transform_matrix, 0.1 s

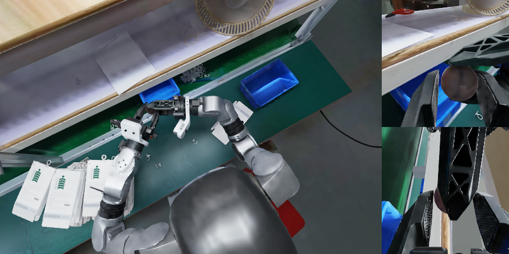R 312 20 229, 48 88 -1, 2 0 100, 36. L 315 20 234, 66 -75 -9, -75 -66 0, 32. Camera 112 7 717, 19 -11 -97, -50 -87 0
right matrix: -0.876 0.022 0.483 0.312 0.483 -0.001 0.876 0.020 0.020 1.000 -0.010 0.229; gripper: 0.036
left matrix: 0.059 -0.750 0.659 0.315 -0.063 -0.662 -0.747 0.020 0.996 0.003 -0.086 0.234; gripper: 0.032

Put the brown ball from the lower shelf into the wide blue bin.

right matrix: -0.880 0.020 0.475 0.311 0.475 0.008 0.880 0.023 0.014 1.000 -0.017 0.227; gripper: 0.022
left matrix: 0.060 -0.752 0.657 0.314 -0.059 -0.659 -0.750 0.019 0.996 0.006 -0.084 0.235; gripper: 0.021
